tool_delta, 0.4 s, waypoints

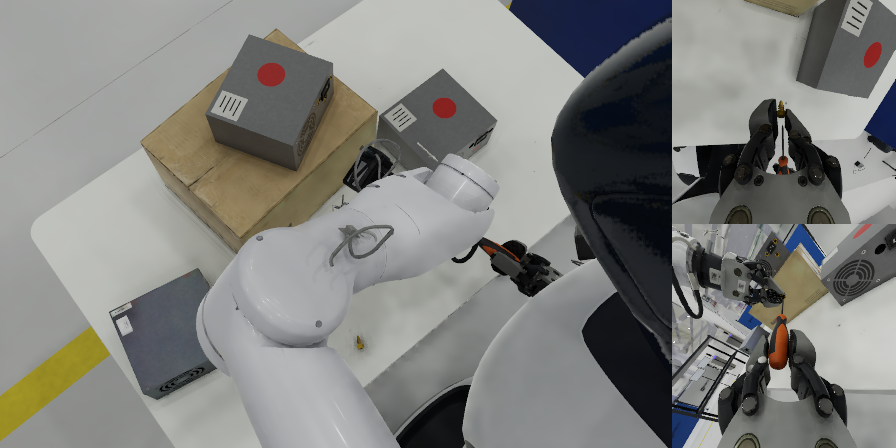R 255 968 318, -81 -7 58, 34 74 57, 24. L 130 948 403, -3 90 42, 55 -34 76, 9. Camera 1082, 0 93 36, 100 0 0

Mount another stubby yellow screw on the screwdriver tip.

R500500500500500500476 L498501499500499500492
